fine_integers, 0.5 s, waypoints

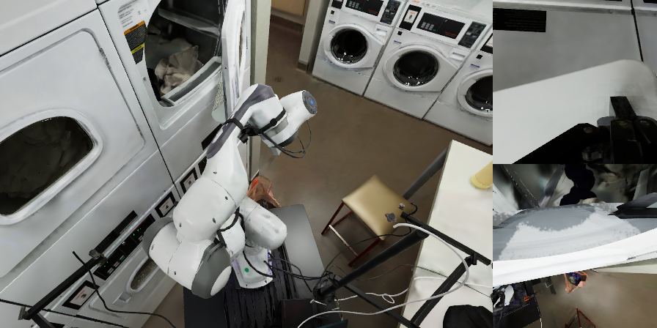R 304 -14 1518, 43 50 -75, -76 65 1, 0. Camera -351 84 2283, 56 -11 -82, -19 -98 0
30388,-1430,151754,-10200,22383,3968,0

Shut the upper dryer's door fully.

34197,7786,151654,-9905,22420,3768,0
